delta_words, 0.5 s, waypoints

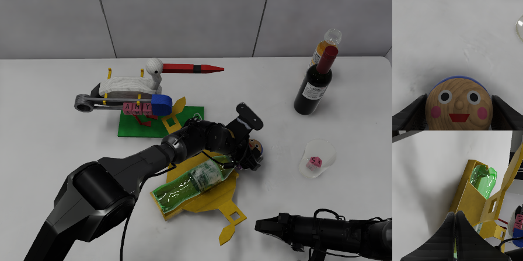R 139 790 181, -84 50 22, -48 -87 13, 0. L 135 844 382, 56 81 20, 54 -17 -82, 55. Camera 879, 0 89 46, 100 0 0

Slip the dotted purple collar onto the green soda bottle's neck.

R right 0 L left 7 down 1 near 1 tipaway 4 tipright 8 close 11
